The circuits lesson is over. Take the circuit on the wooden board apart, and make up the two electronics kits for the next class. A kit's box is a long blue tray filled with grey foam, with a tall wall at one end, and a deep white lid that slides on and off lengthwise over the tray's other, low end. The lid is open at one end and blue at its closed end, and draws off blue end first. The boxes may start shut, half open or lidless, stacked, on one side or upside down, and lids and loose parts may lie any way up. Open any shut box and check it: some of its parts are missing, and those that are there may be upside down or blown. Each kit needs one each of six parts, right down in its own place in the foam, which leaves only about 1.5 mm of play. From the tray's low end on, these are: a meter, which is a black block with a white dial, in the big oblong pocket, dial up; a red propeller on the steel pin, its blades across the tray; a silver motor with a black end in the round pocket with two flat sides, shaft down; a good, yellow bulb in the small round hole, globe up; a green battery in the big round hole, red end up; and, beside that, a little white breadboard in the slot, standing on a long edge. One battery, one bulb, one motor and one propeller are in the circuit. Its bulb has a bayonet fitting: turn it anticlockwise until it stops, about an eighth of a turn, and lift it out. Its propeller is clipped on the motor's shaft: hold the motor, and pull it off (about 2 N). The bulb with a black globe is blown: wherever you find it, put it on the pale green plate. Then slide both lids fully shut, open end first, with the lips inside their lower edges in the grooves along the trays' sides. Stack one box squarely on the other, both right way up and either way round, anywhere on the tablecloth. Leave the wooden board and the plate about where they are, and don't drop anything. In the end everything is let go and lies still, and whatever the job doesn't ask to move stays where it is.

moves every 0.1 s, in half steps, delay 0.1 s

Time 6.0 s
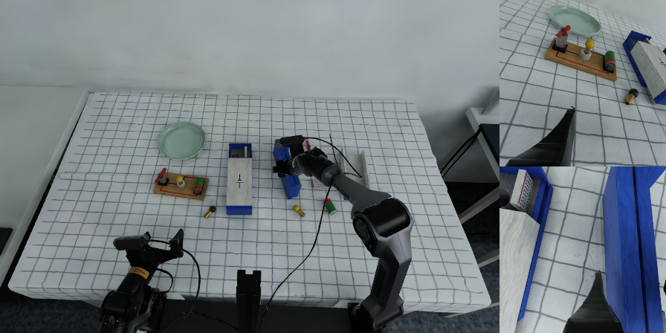C557 R536717394484588544597506523059 L448699328521544587594466495100

R499512512
R499512512
R499512512
R501512511
R502506508
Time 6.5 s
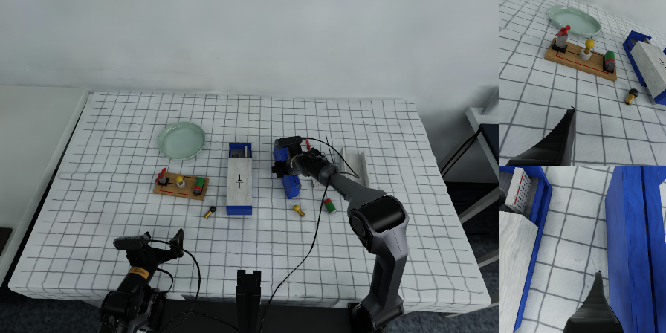C557 R535720395484588544597506524059 L448699328521544587594466495100

R503502505
R503498503503500501460
R503498503503500501460
R503500503503500501460
R504500500501500502469
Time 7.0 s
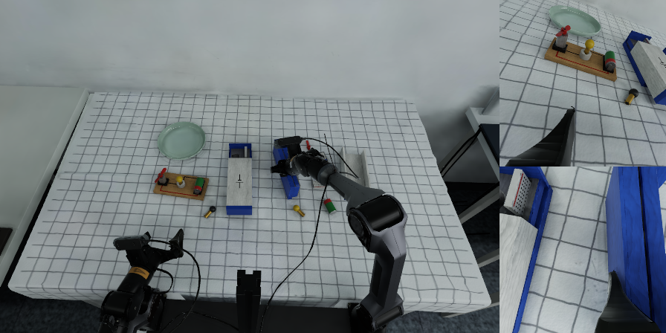C557 R535721396483588544597506524033 L448699328521544587594466495100

R504500500501500502469
R504500498500500500469
hold
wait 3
R500488500 L506488499495504504500
R500474500501500502490 L513478499492510506500
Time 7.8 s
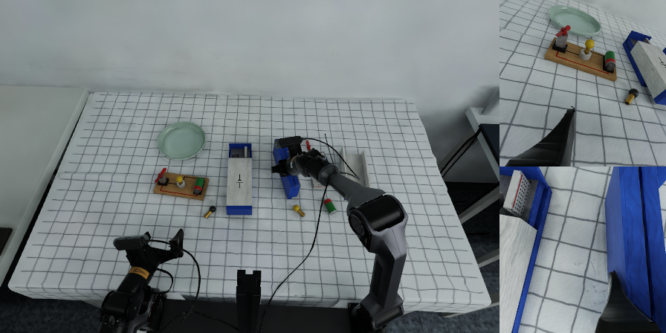C557 R535721396483588545597506524033 L448699328521545587594466495100

R500456500 L518468501489514509500
R500440500 L519462502489514509500
R503420503507494497490 L524458504488518512500
R505402506513488494490 L528456504486520513500
R520408504518476487490 L540448510483526515500
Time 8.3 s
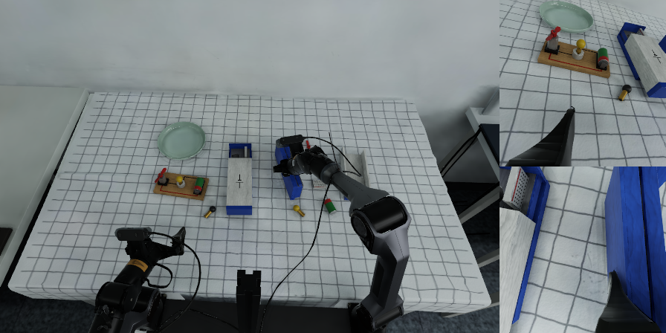C557 R537716394485590542596504526033 L451692328525554581596473488100

R532426498518468483490 L548442513479532516500
R542452491519462478490 L558440520480536518500
R547474483515460475490 L559442523480536518500
R541484483518460476490 L559450528481534520500
R536482488520460477490 L560456530481534520500
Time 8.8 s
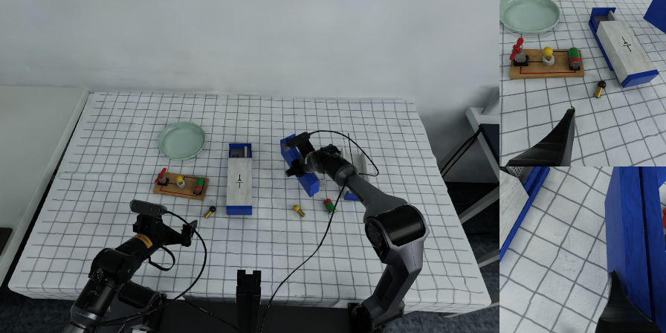C557 R546711390488589543588489547033 L461681331535566566593481470100

R531480495525460478490 L567462531482536517500
R527478496525462478490 L572466533482540517500
R522478499528462478490 L580474531483542515500
R520478500528462478490 L584480529482542513500
R515478504529462478490 L586488529484542512500
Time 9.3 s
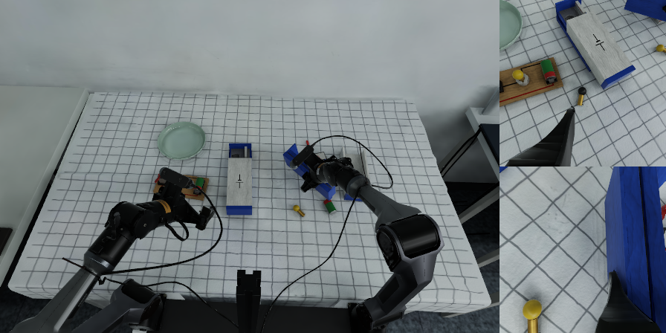C557 R554715385490588547568472567033 L474674339540579547585488449100

R510476507530464479490 L588494528484542512500
R502472510526474486490 L563498517490530507500
R499468512527474487490 L564506515489530505500
R497466512527474487490 L572508517489532505500
R496466515525476488490 L564506515489528505500
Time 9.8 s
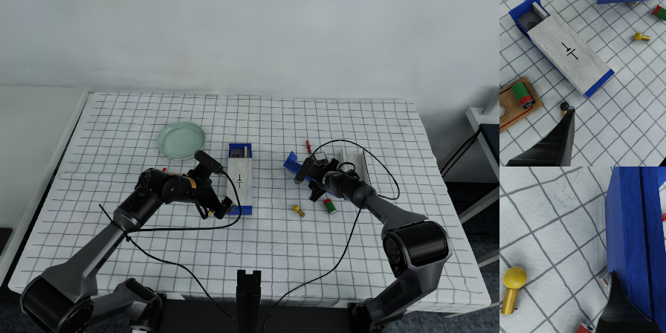C557 R558717382489584554548457577033 L488674345542586529572488431100

R491466515525478488490 L568516513489528505500
R489466514526478490490 L574522512489530505500
R486464513525480493490 L570524509491530504500
R481462511530472488490 L567528507490526502500
R476460511534468487490 L563532504492524502500
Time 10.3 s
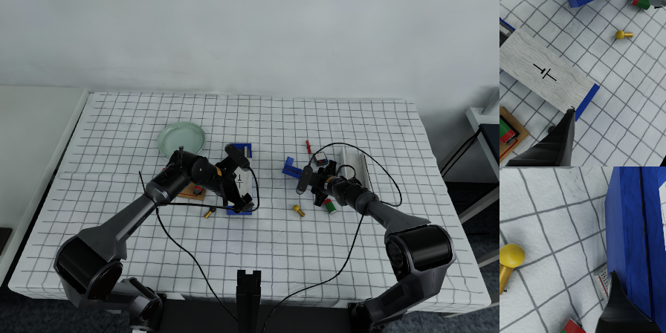C557 R558717381488579560530446578033 L501678348543589515558486420100

R469456510536464488490 L545522501494516501500
R462454509539462489490 L526512499497510499500
R452450507540458491490 L514500498
R442448503539458493490 L513496499
R436446499538458496490 L511496499
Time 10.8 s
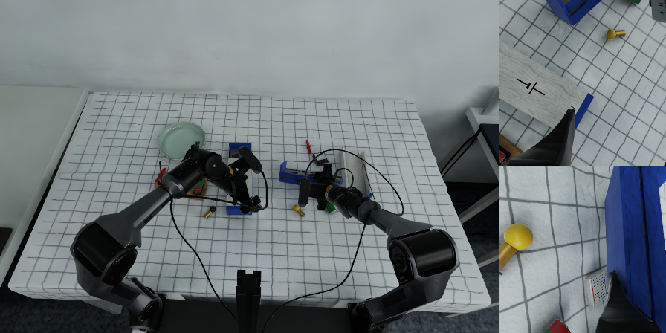C557 R555716380481570569505431572033 L506682349542590509551484416100

R431444494539458498490 L511496499
R427442490539456499490 L508498498
R423440485539454499490 L506500499
R423440481537456503490
R424440478536458506490
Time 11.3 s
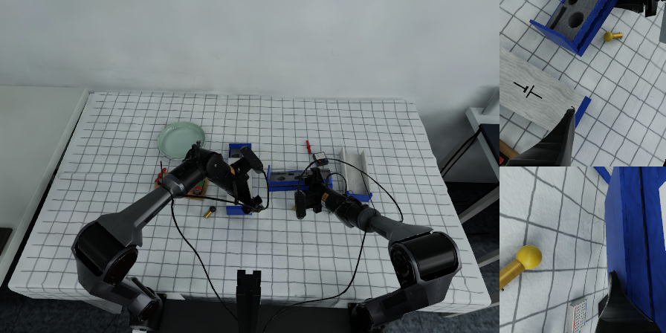C557 R545712377464558573483419556033 L507682349543590508550483415100

R430444477532464507490
R437446478528468507490
R442446478526472508490
R441446477524472509490
R442448474525472511490
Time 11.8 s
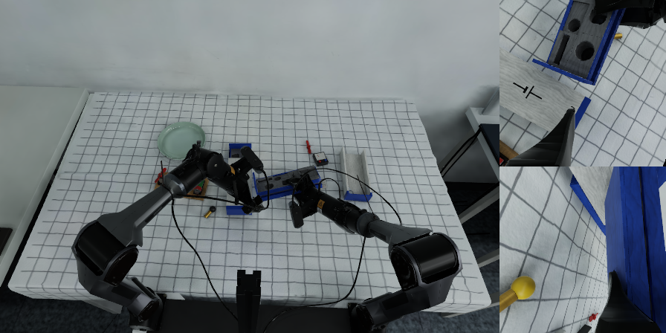C557 R534708371448549570473413540033 L507682349543590508550483415100

R444448473523470511490
R447448472521472512490
R446450470520472510490
R451452470518474511490
R453452471518476511490
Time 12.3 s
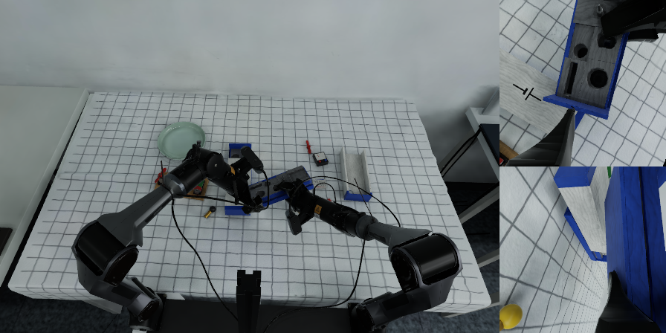C557 R526704365435541564469409527033 L507682349543590508550483415100

R453452465519474513490
R454452462519474513490
R457452465517476514490
R465456477515482513490
R471456480514484511490
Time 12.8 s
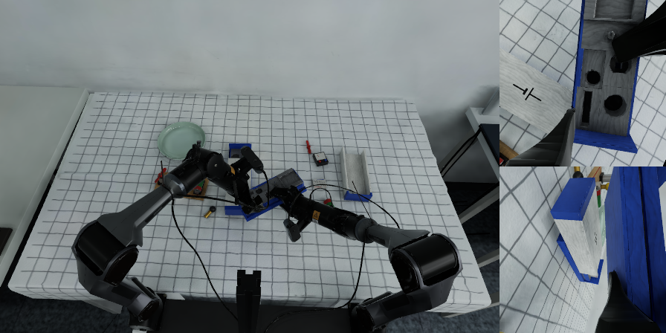C557 R520702359425535556469406517033 L507682349543590508550483415100

R474460481514486511490
R475460479513486509490
R475462479513486509490
R476462480511486510490
R476462480512486512490
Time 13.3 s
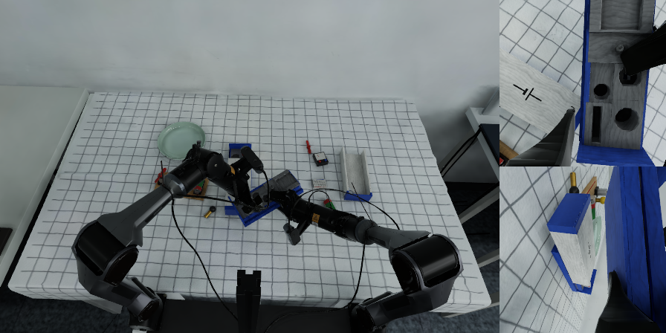C557 R518701356422532553469406512033 L508682349543590508550483415100

R478462481511488510490
R481464487511492510490
R483466492509494509490
R485466496507494510490
R487464500507496510490
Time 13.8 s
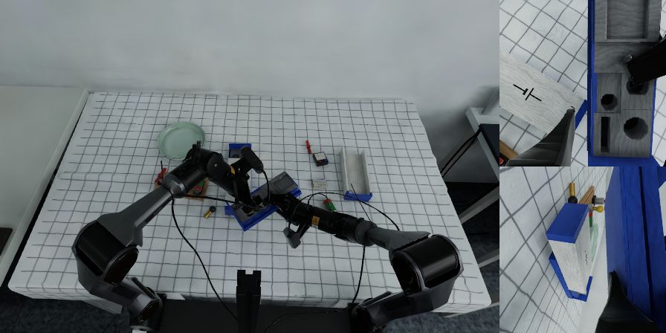C557 R517700353419531550469405508033 L508682349543590508550483415100

R487464500507496510490
R487464500507496510490
R487468501504496509490
R490476502503498507490
R495486503
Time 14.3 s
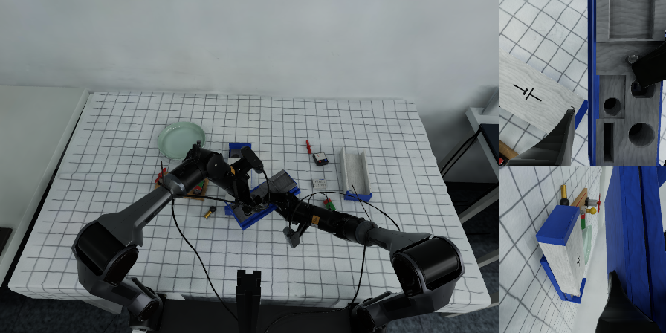C557 R515697353418527550472404506033 L508682349543590508550483415100

R498496501
hold
hold
L508508498498498501500
L516518497499498503500
L519528498
